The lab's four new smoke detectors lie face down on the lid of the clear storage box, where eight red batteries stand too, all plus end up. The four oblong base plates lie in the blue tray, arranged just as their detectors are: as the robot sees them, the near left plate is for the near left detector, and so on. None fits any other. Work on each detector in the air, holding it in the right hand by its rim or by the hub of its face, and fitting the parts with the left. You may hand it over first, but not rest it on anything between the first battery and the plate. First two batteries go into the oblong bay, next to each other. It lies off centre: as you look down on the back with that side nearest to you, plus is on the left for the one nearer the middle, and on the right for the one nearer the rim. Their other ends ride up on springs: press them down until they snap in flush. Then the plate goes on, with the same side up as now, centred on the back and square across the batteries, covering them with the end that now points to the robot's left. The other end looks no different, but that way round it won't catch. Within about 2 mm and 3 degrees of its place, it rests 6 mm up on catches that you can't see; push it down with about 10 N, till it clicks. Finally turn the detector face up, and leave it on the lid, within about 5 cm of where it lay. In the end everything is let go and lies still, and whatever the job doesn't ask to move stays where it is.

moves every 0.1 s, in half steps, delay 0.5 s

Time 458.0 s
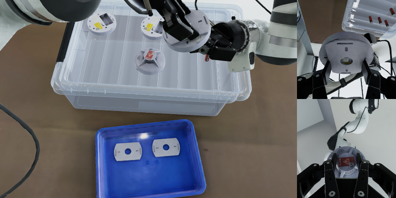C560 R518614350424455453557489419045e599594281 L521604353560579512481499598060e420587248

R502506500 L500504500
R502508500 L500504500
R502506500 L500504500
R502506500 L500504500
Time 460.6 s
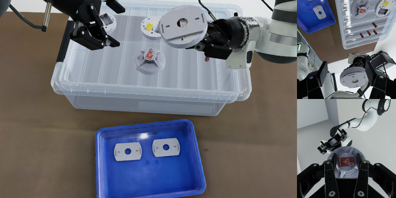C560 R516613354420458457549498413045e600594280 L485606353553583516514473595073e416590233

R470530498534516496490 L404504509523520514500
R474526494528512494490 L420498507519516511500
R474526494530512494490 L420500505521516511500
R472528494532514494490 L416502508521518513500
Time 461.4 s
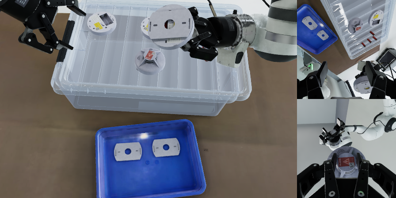C560 R509616357413466463532518407045e599593277 L461612356550584520536459584073e413591228

R470532496536514494490 L405504515523520516500
R475528492530510492490 L423498513521514513500
R473526490532508492490 L421500515521516513500
R473528492534510492490 L415500518523518514500
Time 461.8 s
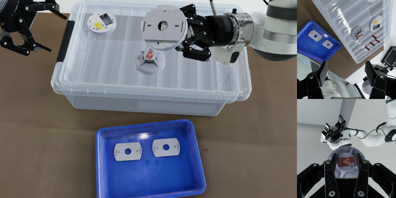C560 R507617359411471466526528408045e599592276 L451614357547585522546455577073e412591227

R472530494537510491490 L405504521525520516500
R476528494532508492490 L421498519521514515500
R474528494534508492490 L421500519521516515500
R472528496536510492490 L417500520521518519500
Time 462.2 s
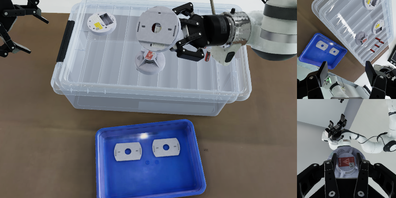C560 R504619361408475469520539410045e598591274 L439617358545586524556452568073e411591226

R470530496539510491490 L409502522523522520500
R464532498545512489490 L413500522528526522500
R460534501551512486490 L423498521530532524500
R456536503555512484490 L449494520530534528500
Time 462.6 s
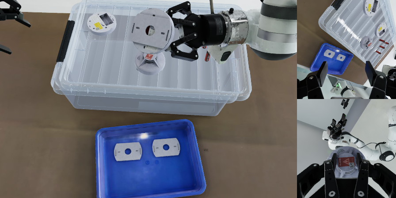C560 R501620362406481473515550415045e598591273 L427620359543586526565450557073e409591225

R454534505559512484490 L469488514530536530500
R454532507559510484490 L483482511532538532500e464510476
R455530509561510484490 L489480509532538532500e464512472
R455530511561508482490 L488478507532538532500
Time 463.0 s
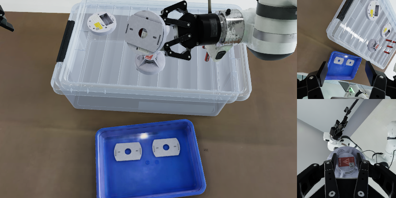C560 R497622364403487477510563423045e598590271 L416623361540587529576451543073e407591225

R455530513561506482490 L486478507530538532500
R455528513561504480490 L484480507530538532500
R455528515561504480490 L483480509530538532500
R455526515561502478490 L485478511530538532500
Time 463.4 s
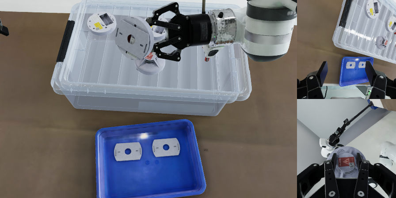C560 R491626366401497484508579440045e597590269 L412625362535588532588458520073e405592224

R453526515561502478490 L485478511528538532500
R453524515560500476490 L487476509526536532500
R453524517560498476490 L487476509526536532500
R453524519560496476490 L487476511524528526500
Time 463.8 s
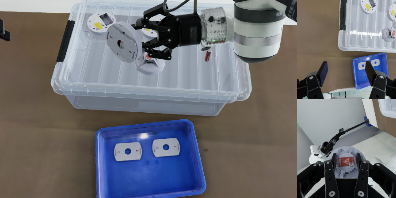C560 R485629369401509492511593465045e595589267 L412625361529589537596472493073e402593220

R453524521560496474490 L487476511519520521500
R451526523558494474490 L487476511515512513500
R448528526558492474490 L487474511513506507500
R446530528558490472490 L487474513510502505500
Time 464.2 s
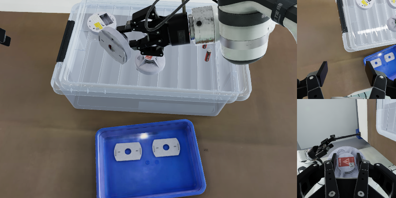C560 R480632371402519499519597486045e594589267 L412625361524589540595486473073e401594218

R444532534558490472490 L487474513510500503500
R440532536556488470490 L487474513510500503500
R438532538556488470490 L491476509508500501500
R438532538556486470490 L496482504
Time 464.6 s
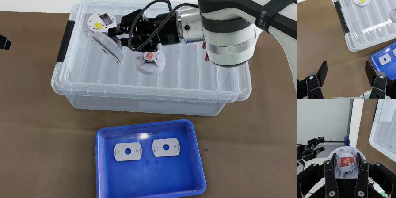C560 R475634372405531508531594514045e592589266 L412625361521588542592496462073e399595216

R438530538556486468490 L498488502
R440532538554484468490 L500494502
R440532538554484468490 L500496502
R446538536554482466490
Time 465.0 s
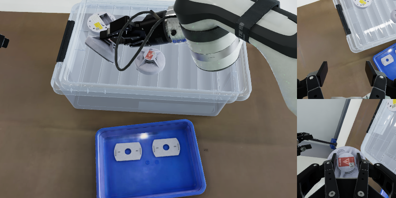C560 R471637374409539514542584534045e589590267 L411624362520587544592499461073e398595216

R450542535552482466490
R456548535552480464490
R458548535550480465490
R462550537550478463490
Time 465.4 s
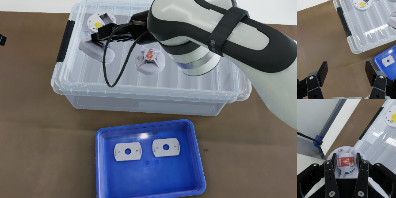C560 R465640377415549520551567554045e586592269 L410622362520587546592500460073e397596215

R462550537550478463490
R462552537547476461490
R462554535544476463490
R462564533536480467490
